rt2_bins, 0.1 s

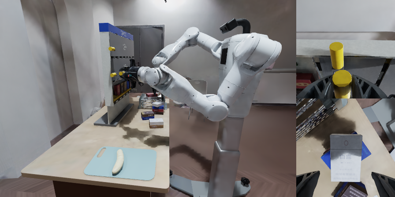R 442 -248 157, 2 2 -100, -84 55 0, 66. L 609 92 356, 86 -50 -1, 0 -1 100, 20. Camera 317 903 447, 17 -95 -27, -98 -17 0

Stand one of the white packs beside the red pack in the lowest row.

0 127 127 126 126 129 129 65 128 128 128 128 128 128 209
